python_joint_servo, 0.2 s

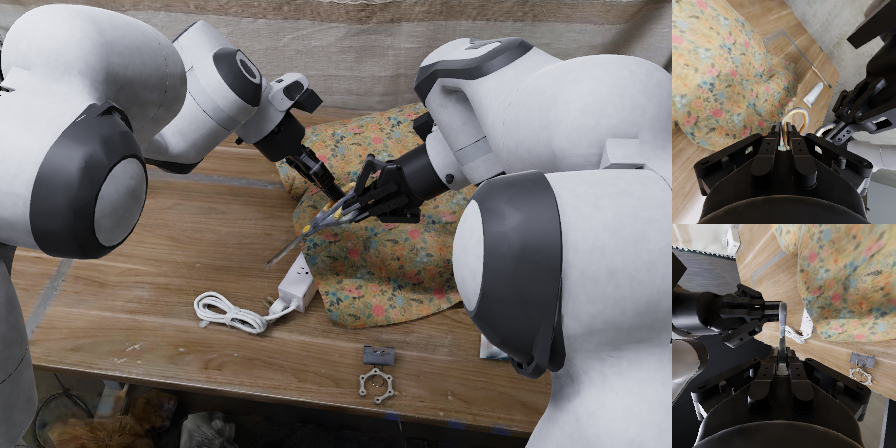R joints -10 4 16 -129 58 117 -69, 497 -40 244, -7 76 -65, -13 -65 -75, 10. L joints -24 17 14 -114 -54 119 25, 561 5 212, -9 -65 -76, -73 -48 49, 9. Camera -157 -96 953, 66 9 -75, 13 -99 0
right.servo_j([-0.169, 0.076, 0.274, -2.253, 1.006, 2.048, -1.199])
right.gripper.move(0.010)
left.servo_j([-0.420, 0.289, 0.238, -1.996, -0.936, 2.084, 0.442])
left.gripper.move(0.009)

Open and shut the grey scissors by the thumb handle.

right.servo_j([-0.176, 0.220, 0.261, -2.089, 0.880, 1.912, -1.129])
right.gripper.move(0.000)
left.servo_j([-0.422, 0.305, 0.234, -1.989, -0.934, 2.083, 0.454])
left.gripper.move(0.000)
